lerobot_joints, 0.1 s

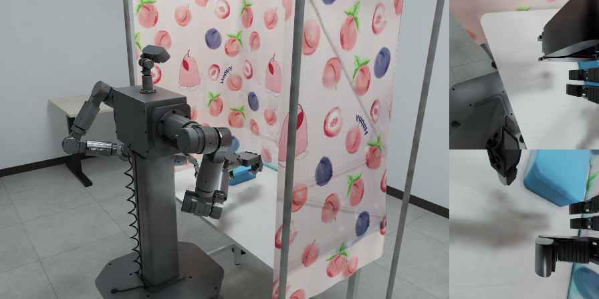R joints -98 105 -145 103 109 39 51, 460 -52 91, 6 26 -96, -97 23 0, 121, tips -60 -30 152, -100 -166 147, -78 -189 142, -6 -90 64. L joints 125 90 108 111 -27 -2 -139, 207 137 78, -18 -15 -97, 97 14 -20, 122, tips -62 49 146, -91 186 128, -70 213 122, -11 105 32. Camera -674 -1444 874, 55 76 -34, 81 -59 0
{"right_j1.pos": -98.3, "right_j2.pos": 104.8, "right_j3.pos": -144.8, "right_j4.pos": 103.1, "right_j5.pos": 108.8, "right_j6.pos": 39.1, "right_j7.pos": 50.6, "right_grip.pos": 97, "right_thumb_x.pos": -60.1, "right_thumb_y.pos": -30.1, "right_thumb_z.pos": 151.5, "right_index_x.pos": -100.4, "right_index_y.pos": -166.2, "right_index_z.pos": 146.6, "right_middle_x.pos": -77.8, "right_middle_y.pos": -189.0, "right_middle_z.pos": 142.5, "right_ring_x.pos": -5.7, "right_ring_y.pos": -90.0, "right_ring_z.pos": 63.5, "left_j1.pos": 125.4, "left_j2.pos": 89.8, "left_j3.pos": 107.8, "left_j4.pos": 111.3, "left_j5.pos": -27.4, "left_j6.pos": -1.6, "left_j7.pos": -139.2, "left_grip.pos": 95, "left_thumb_x.pos": -61.9, "left_thumb_y.pos": 49.5, "left_thumb_z.pos": 146.1, "left_index_x.pos": -90.8, "left_index_y.pos": 185.7, "left_index_z.pos": 127.9, "left_middle_x.pos": -69.7, "left_middle_y.pos": 212.7, "left_middle_z.pos": 122.3, "left_ring_x.pos": -11.3, "left_ring_y.pos": 104.9, "left_ring_z.pos": 31.8}

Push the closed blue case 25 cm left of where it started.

{"right_j1.pos": -98.6, "right_j2.pos": 105.3, "right_j3.pos": -144.1, "right_j4.pos": 103.2, "right_j5.pos": 108.8, "right_j6.pos": 38.6, "right_j7.pos": 50.6, "right_grip.pos": 100, "right_thumb_x.pos": -59.5, "right_thumb_y.pos": -29.8, "right_thumb_z.pos": 151.4, "right_index_x.pos": -99.9, "right_index_y.pos": -165.5, "right_index_z.pos": 146.7, "right_middle_x.pos": -77.5, "right_middle_y.pos": -188.6, "right_middle_z.pos": 142.6, "right_ring_x.pos": -5.6, "right_ring_y.pos": -90.1, "right_ring_z.pos": 63.7, "left_j1.pos": 125.4, "left_j2.pos": 89.8, "left_j3.pos": 107.8, "left_j4.pos": 111.3, "left_j5.pos": -27.4, "left_j6.pos": -1.6, "left_j7.pos": -139.2, "left_grip.pos": 96, "left_thumb_x.pos": -62.1, "left_thumb_y.pos": 49.7, "left_thumb_z.pos": 146.1, "left_index_x.pos": -90.4, "left_index_y.pos": 185.1, "left_index_z.pos": 128.1, "left_middle_x.pos": -70.0, "left_middle_y.pos": 213.1, "left_middle_z.pos": 122.1, "left_ring_x.pos": -11.1, "left_ring_y.pos": 104.8, "left_ring_z.pos": 32.2}
